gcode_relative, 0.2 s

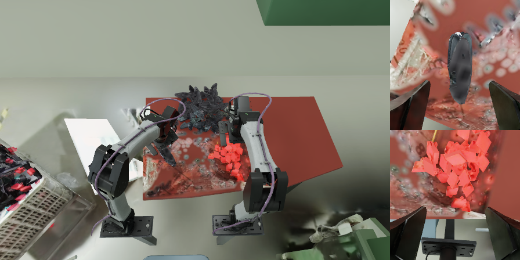R 305 -224 161, 33 3 -94, 10 -99 0, 84. L 323 93 96, 29 22 -93, 63 -78 1, 83. Camera -141 -41 969, 54 -2 -84, -2 -100 1

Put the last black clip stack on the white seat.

T1 G91 G1 X0.0 Y0.0 Z0.0 A0.0 B0.0 C0.0 S84.1
T2 G91 G1 X-1.5 Y-5.9 Z-0.2 A0.0 B-0.1 C0.1 S83.8
